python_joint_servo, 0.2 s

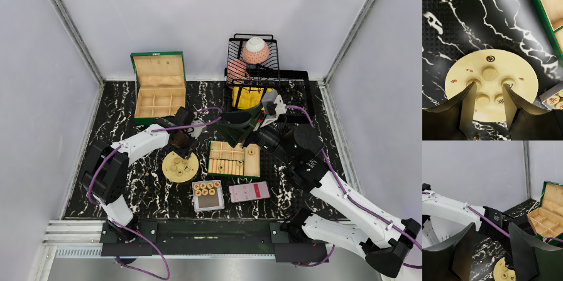R joints 46 54 54 16 -14 17, 204 -24 427, 48 83 27, 87 -43 -22, 45. L joints -32 100 67 -38 4 7, 298 115 57, 26 -23 -94, -65 -76 0, 35. Camera -163 -6 950, 51 1 -86, 0 -100 -1
right.servo_j([0.795, 0.939, 0.950, 0.276, -0.240, 0.305])
right.gripper.move(0.045)
left.servo_j([-0.565, 1.742, 1.175, -0.655, 0.061, 0.130])
left.gripper.move(0.035)

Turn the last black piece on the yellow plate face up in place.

left.servo_j([-0.562, 1.742, 1.172, -0.661, 0.063, 0.133])
left.gripper.move(0.034)
